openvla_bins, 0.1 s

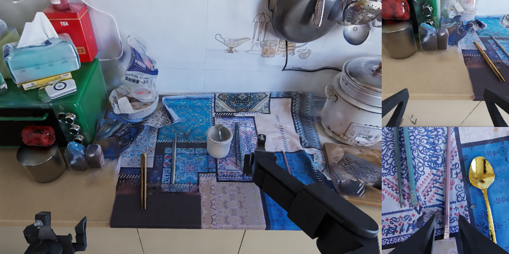R 233 155 1035, 9 32 94, 98 12 -13, 30. L -342 259 793, 2 -41 91, 100 0 -2, 99. Camera 872, 1 -70 -71

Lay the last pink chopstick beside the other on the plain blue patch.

128 128 128 128 128 128 80 128 128 128 128 128 128 253
